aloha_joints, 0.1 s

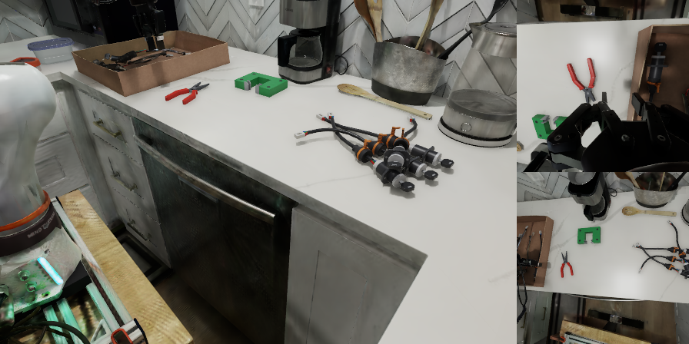R joints 95 27 -65 -98 14 106 21, 486 363 133, 0 -19 -98, -10 98 -19, 42. Camera 37 -607 392, 54 61 -58, 75 -67 -2
[1.662, 0.479, -1.140, -1.704, 0.252, 1.842, 0.374, 0.51]

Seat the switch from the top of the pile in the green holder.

[1.725, 0.388, -1.211, -1.832, 0.192, 1.940, 0.319, 0.50]
